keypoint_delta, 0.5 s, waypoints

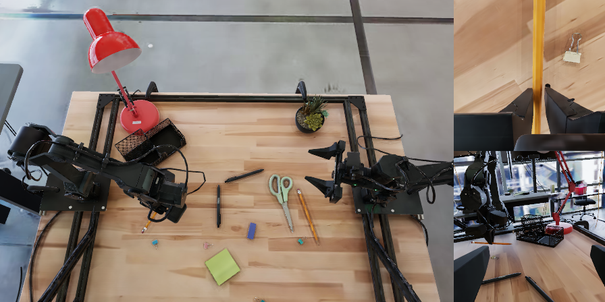R 231 826 332, -97 -3 24, 23 9 97, 80. L -210 976 257, 1 100 1, 87 0 -49, 7. Camera 1029, 0 91 41, 100 0 0

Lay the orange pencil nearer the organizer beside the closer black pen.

R500500500500499501500499501 L595505510499499511502499488
